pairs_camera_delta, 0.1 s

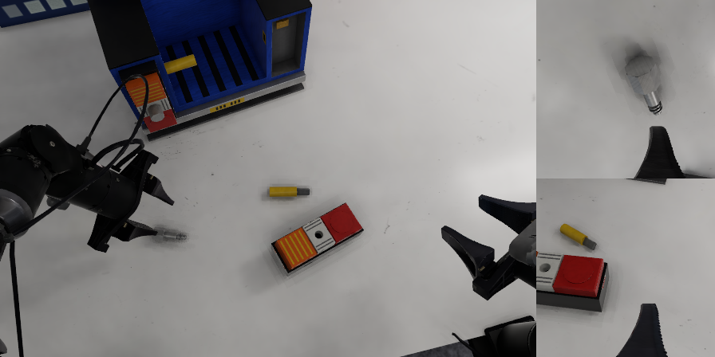R 256 53 541, -52 -42 74, 79 -57 23, 62. L -168 52 632, 39 33 86, 45 -88 14, 44. Camera 683, 0 -37 -93

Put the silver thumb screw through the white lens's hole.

R: position x=+0 y=+0 z=+0 rotation rx=+0.0 ry=+0.1 rz=+0.0 grip=+1 | L: position x=-13 y=+7 z=+3 rotation rx=-4.0 ry=-1.2 rz=-8.8 grip=-1
